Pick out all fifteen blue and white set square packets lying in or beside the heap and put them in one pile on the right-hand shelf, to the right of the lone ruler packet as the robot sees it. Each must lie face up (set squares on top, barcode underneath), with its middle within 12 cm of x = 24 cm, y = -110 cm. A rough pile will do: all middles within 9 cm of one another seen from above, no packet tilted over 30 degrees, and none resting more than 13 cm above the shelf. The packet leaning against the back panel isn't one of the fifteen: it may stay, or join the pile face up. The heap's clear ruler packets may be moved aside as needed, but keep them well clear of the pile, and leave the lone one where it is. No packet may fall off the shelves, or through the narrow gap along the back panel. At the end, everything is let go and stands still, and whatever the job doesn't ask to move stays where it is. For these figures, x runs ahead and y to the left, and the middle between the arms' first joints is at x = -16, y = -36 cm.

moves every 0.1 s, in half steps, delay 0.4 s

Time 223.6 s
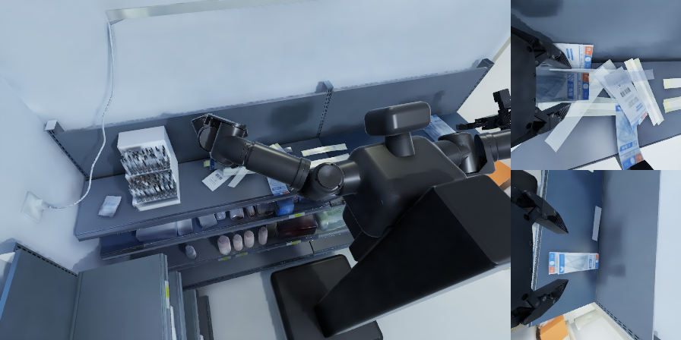C553 R751719487482575564595497530104e729622382 L478756457531595510515506401085e480647385

L501500496500500500495
L503498494500500500495
L501498494500500500493
L499498494500500500495
L499500494500500500481
L499500494500500500482
L499500494500498500486
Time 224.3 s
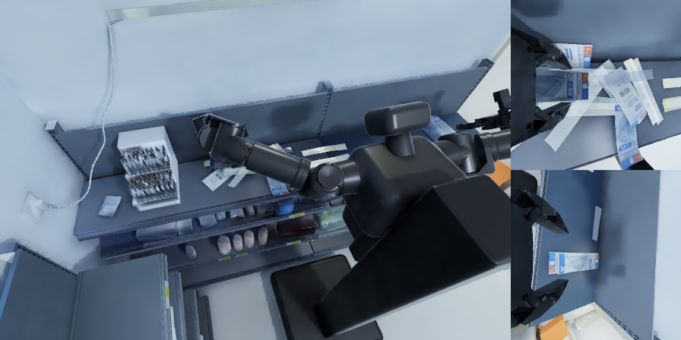C553 R751719487482575564595497530104e729622382 L479755457531595510515506401081e480646385

L497502493500498500487
L499494496500500500487
L498484498
L499464496
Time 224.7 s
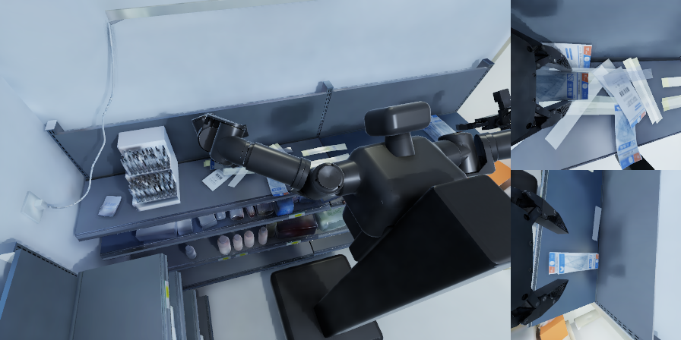C553 R751719487482575564595497530104e729622382 L479755456531595510515506401076e480646384

L499448494
L505432474
L513424453
L519418442
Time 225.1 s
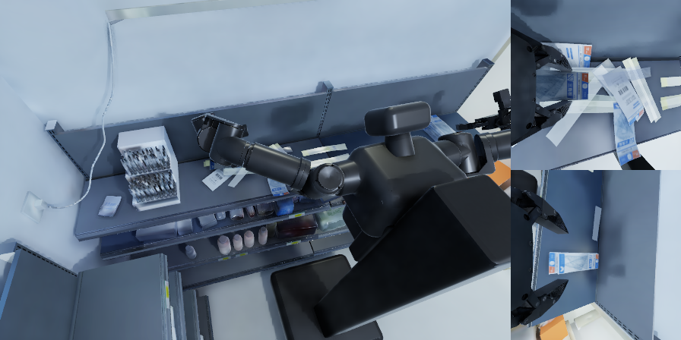C553 R751719487482575564595497530104e729622382 L479752455530595509515505401076e479644380

L521414441507500497490
L515440472509500497490
L511466506509498497490
L503486509
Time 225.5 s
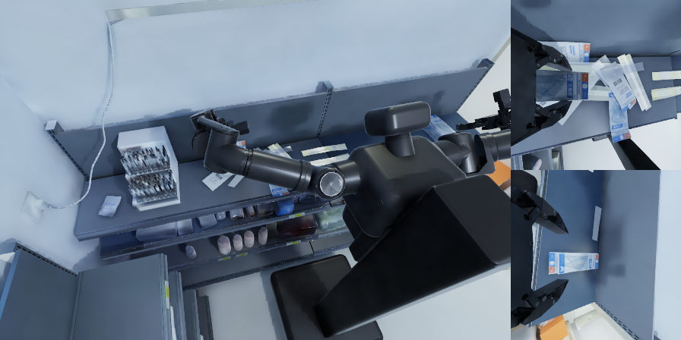C553 R751719487482575564595497530104e729622382 L480740445529595507515503401076e477640368

hold
hold
hold
hold
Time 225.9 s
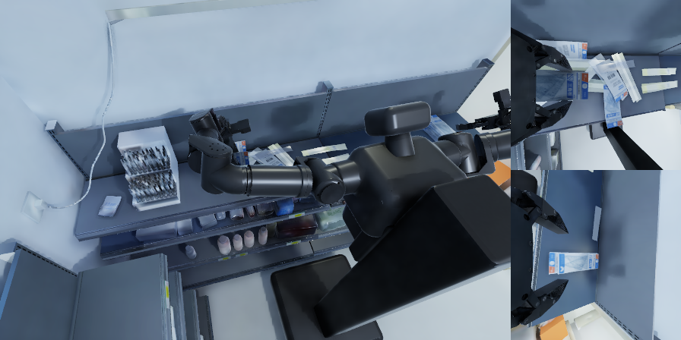C553 R751719487482575564595497530104e729622382 L482732441530595510515506401076e476641356

hold
L514494513502500498490e501496504
L551474544507498495490e503480517
L601452573512496492490e510460536
L652444581510498492490e515446553
L692454563504502491490e522442569
L716476529497508491490e528446580
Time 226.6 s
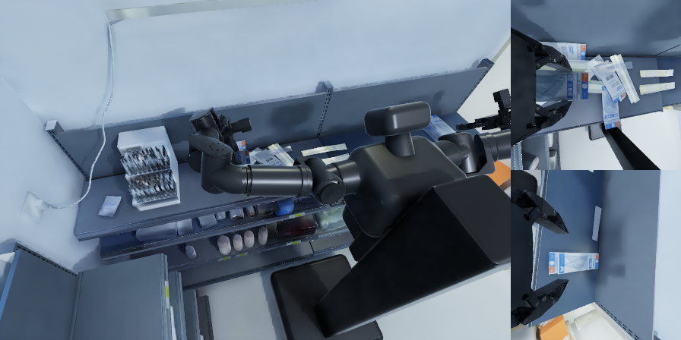C553 R751719487482575564595497530104e729622382 L486730445532594513517508402076e476639358

L712502486489512496490e532456583
L688518451484514501490e532468579
L644524437483514503490e529478566
L588520451489510504490e521488542
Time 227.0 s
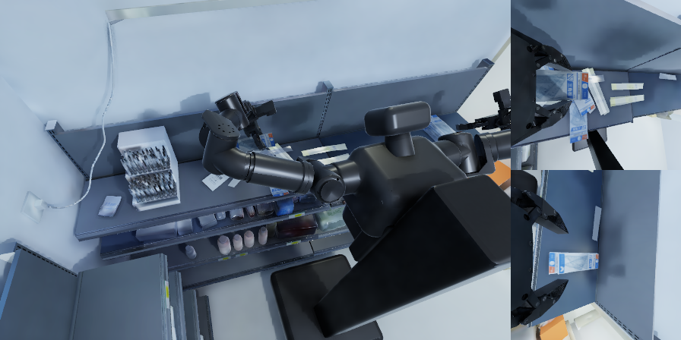C553 R751719487482575564595497530104e729622382 L522720459539590519521511403076e480630369

L535512478495504503490e509496520
L509504494
hold
hold
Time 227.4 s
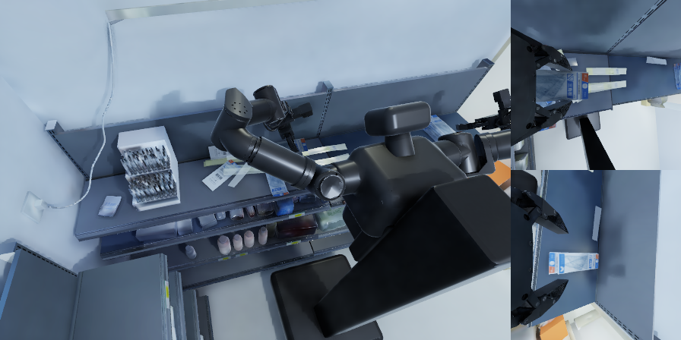C553 R751719487482575564595497530104e729622382 L551723450539592507514502401076e484624380

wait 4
L508502510e504500511
L535504533502500500490e520498544
L577508559504502499490e542500583
L630514568503504494490e564512617
L684520560501506486490e583532633
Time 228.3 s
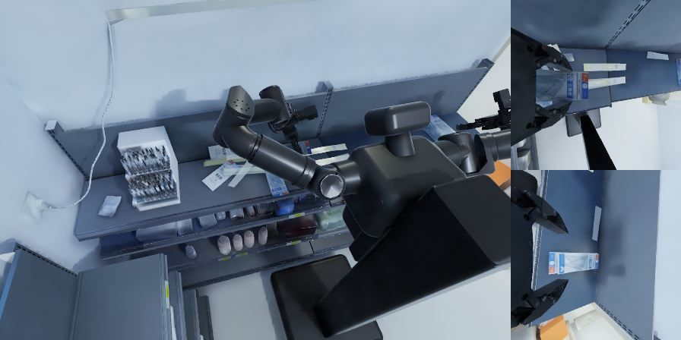C553 R751719487482575564595497530104e729622382 L553723449539592506514501401076e487624385

L723520537496508479490e596552631
L730514507492508474490e597566615
L702506486490506476490e582564586
L633502482491504482490e556546551
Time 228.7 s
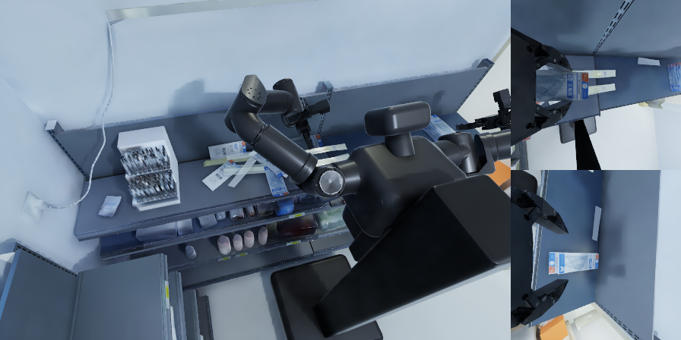C553 R751719487482575564595497530104e729622382 L576724463543590510514504401076e497627402

L559502490495502493490e525522521
L512500500
hold
hold
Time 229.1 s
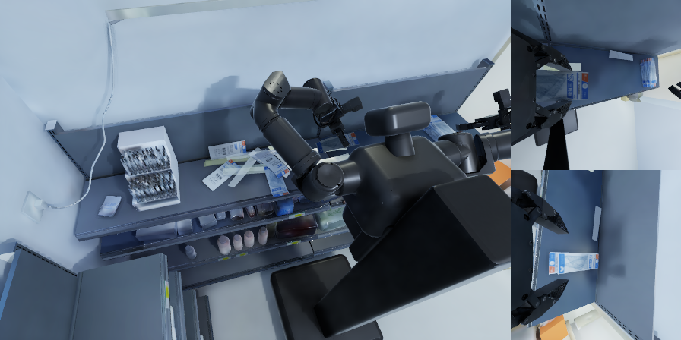C553 R751719487482575564595497530104e729622382 L615725463557582503510497401076e511635419

hold
hold
hold
hold
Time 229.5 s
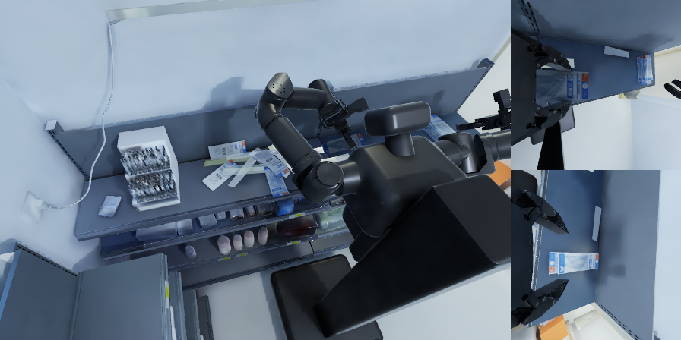C553 R750720486482575564595497530104e729624383 L616725463557582503510496401076e514638421

hold
R471510503497494504500e504508501
R393536507493478515500e511528506
R284558512489456528500e521554516
R196554504488434534500e526576527
R294520503494454523500e516552521
R278492490496446520500e513556531
R219478459497420514500e511574551
R277472474503438515500e506556544
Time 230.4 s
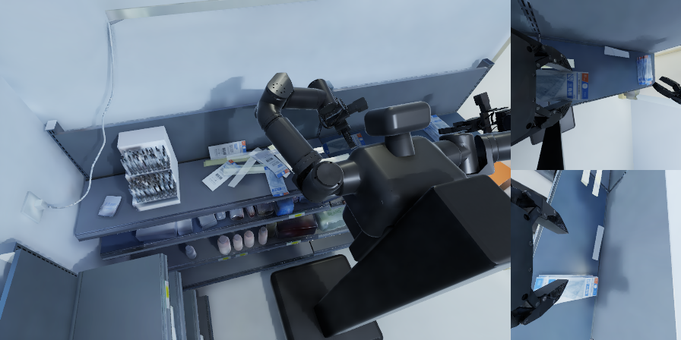C553 R714730486455575548583514555104e732631385 L616725463557582503510496401076e514638421

R313450466509440506500e499546551
R303444434514422492500e493550570
R281420421524412490500e484550587
R348426440531430485500e480532578
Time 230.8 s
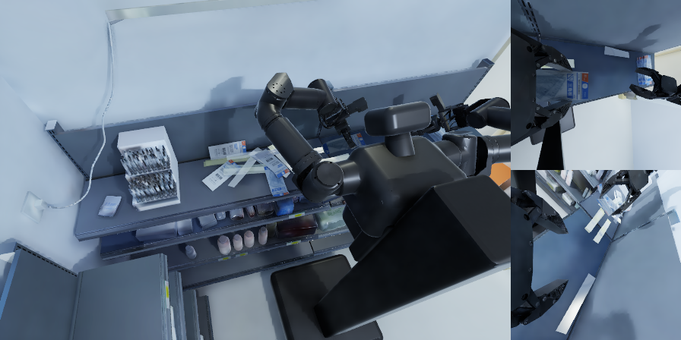C553 R669727481432569523551523583104e734643394 L616725463557582503510496401076e514638421

R400440457527448487500e481516562
R443462475518468491500e487506540
R477482492509488497500e493502515
R494496497
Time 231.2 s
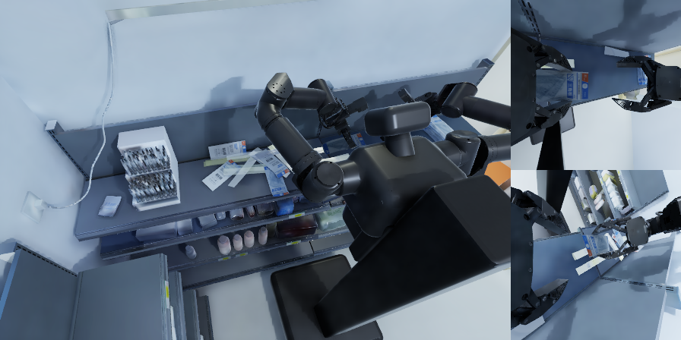C553 R635717467435576496503508600104e732651406 L616725463557582503510496401076e514638421

hold
hold
hold
R494504499
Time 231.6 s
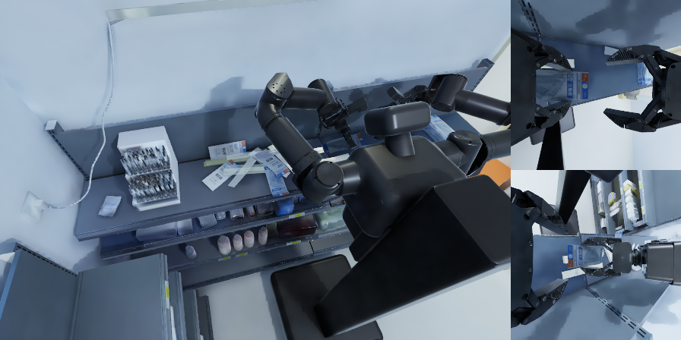C553 R628712464438578493490501600104e730652412 L616725463557582503510496401076e514638421

R490510498
R485520495
R483526495
R487522496
R487522496
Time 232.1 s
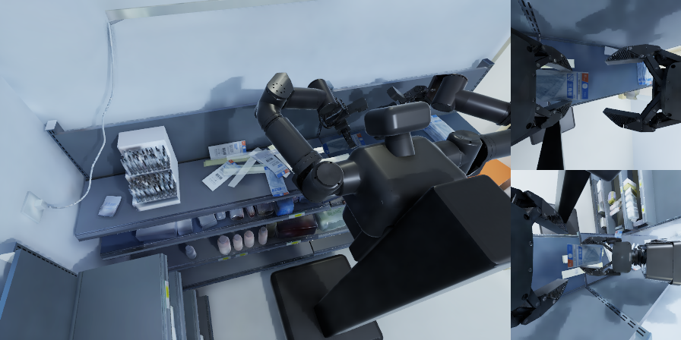C553 R627713464438578494491500600104e730653413 L616725463557582503510496401076e514638421

R484524497
R485520495
R486520497
R484524497
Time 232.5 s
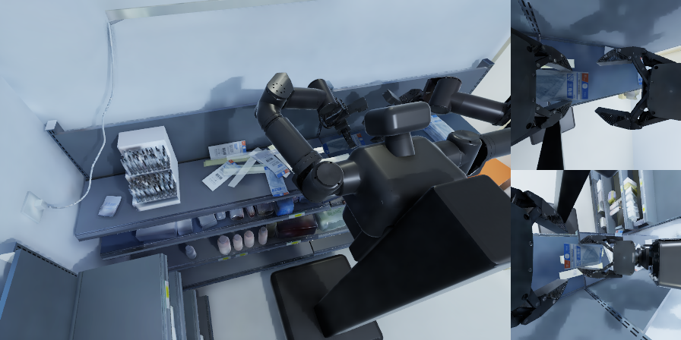C553 R624717464438578494491500600104e729654415 L616725463557582503510496401076e514638421

R486522497
R488518498
R490516500
R496514499500500500460
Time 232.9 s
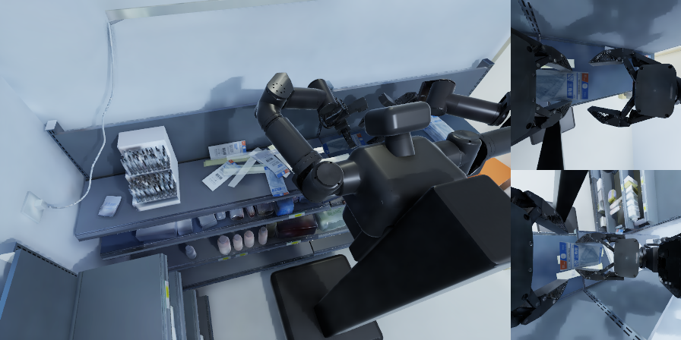C553 R621721463438578494490500600104e728655417 L616725463557582503510496401076e514638421

R502510500500500500460
R502506502500500500464
R502504502500500498480
R502502502498500498488
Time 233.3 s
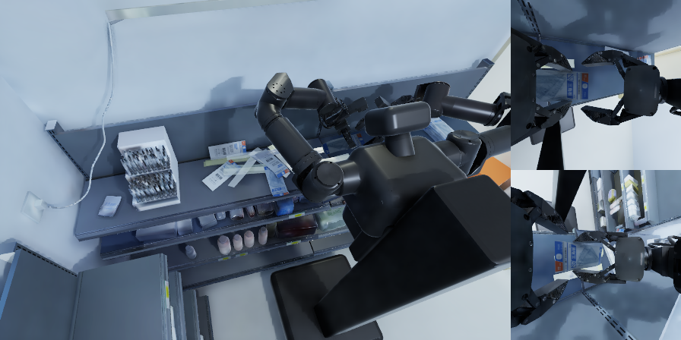C553 R619724463438578494490500599100e727656419 L616725463557582503510496401076e514638421

R502502502498500500488
R502502500500500500488
hold
L500498500502500498528
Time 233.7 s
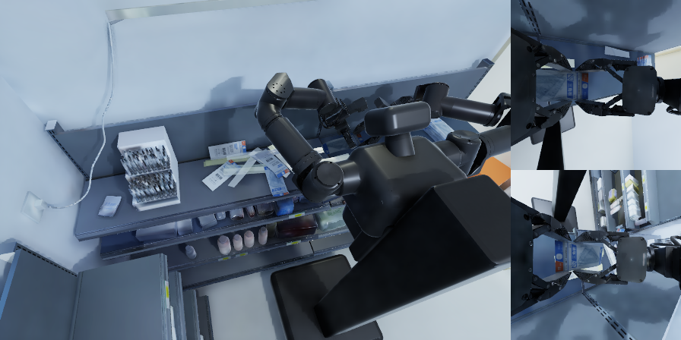C553 R619724463438578494490500599075e727657419 L616725463557582503510496401076e514638421

L500498500500500498528
L498496500500500500523
L498496500500500500510
R521482506 L491468496
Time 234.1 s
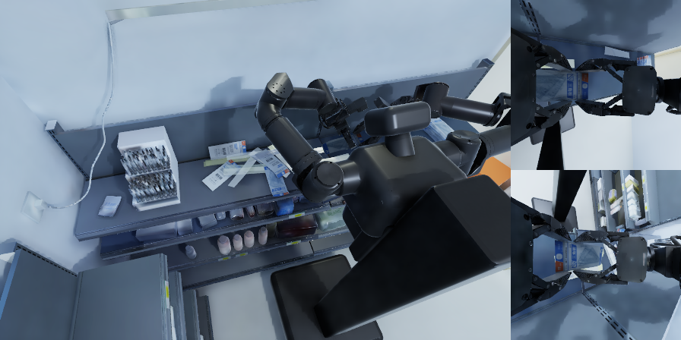C553 R619724463438578493490500599075e727657419 L616725463557582504510497401079e514637421

R545464512 L481442492
R565446522 L472414497
R575438526 L466402498
R547460521 L477436502
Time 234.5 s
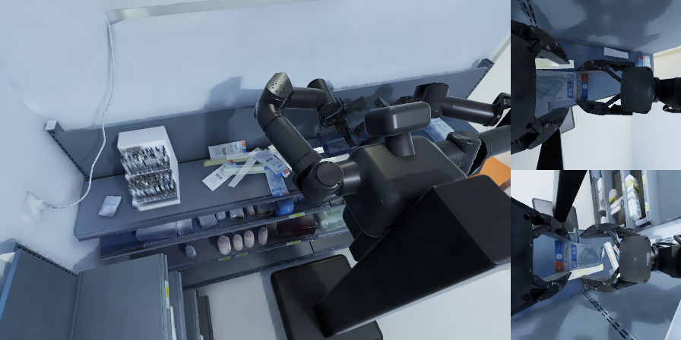C553 R621724462438578492489501599075e728656417 L616723462558582503510496401103e512635419

R514484513 L491476504
R498496502 L498502498
hold
hold
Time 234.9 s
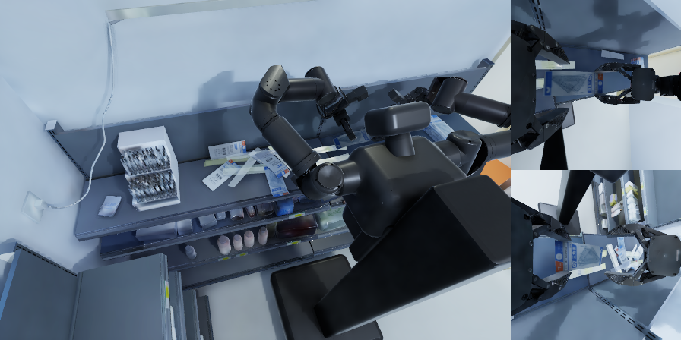C553 R633714466438578494490500599075e731652411 L611707462558581504510497401103e509629415

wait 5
R511502508498506502490e503498492
R541510530497520508490e509494471
R590522561496540511490e517490440
R647534584495560515490e522486413
R704538594501578518490e518486391
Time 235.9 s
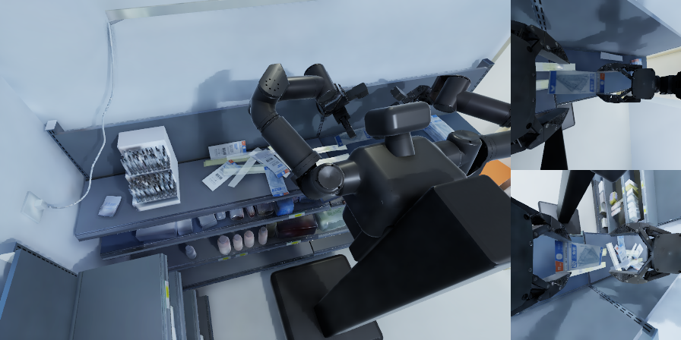C553 R634714468436577495492501600075e732651406 L610707462558581504510497401103e508628414

R766542581505590517490e513486374
R817540548510598514490e502488366
R705528515507560505490e497492418
R713526482508560501490e490494421
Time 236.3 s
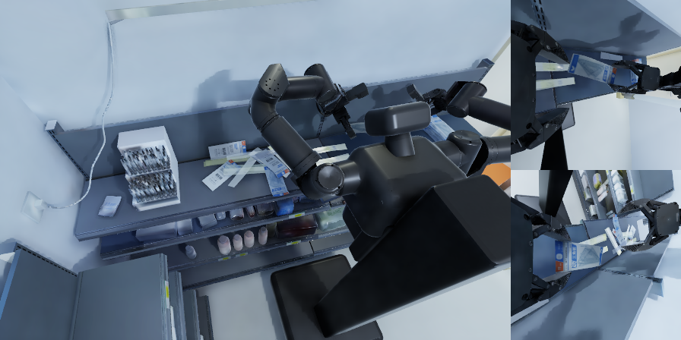C553 R658718482430569519528502596075e734650394 L610707462558581504510497401103e508628414

R762516454516574503490e483496403
R713524449506558499490e485496426
R669516433507546497490e482500440
R665504428513548496490e481500440
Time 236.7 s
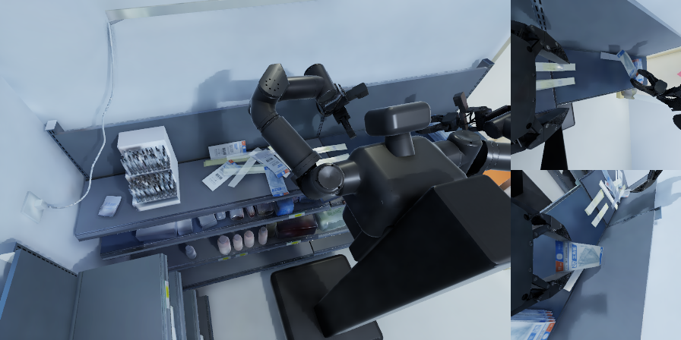C553 R705722489444561556571500571075e734648373 L610707462558581504510497401103e508628414

R655514420505544495490e481500448
R555508463500516498490e492500478
R509500494
hold
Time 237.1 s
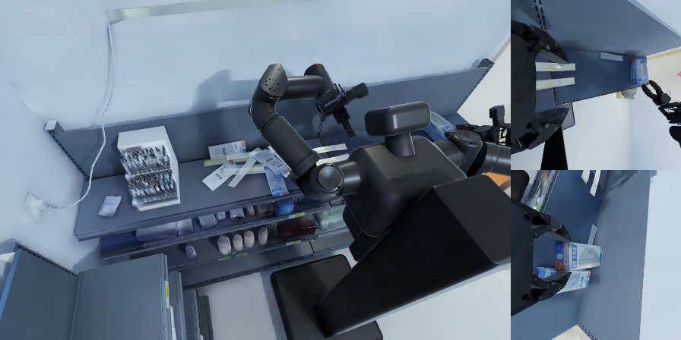C553 R749724477474556579594494535075e732647361 L610707462558581504510497401103e508628414

hold
hold
L493502505e494504497
L472506519501494496500e474520489
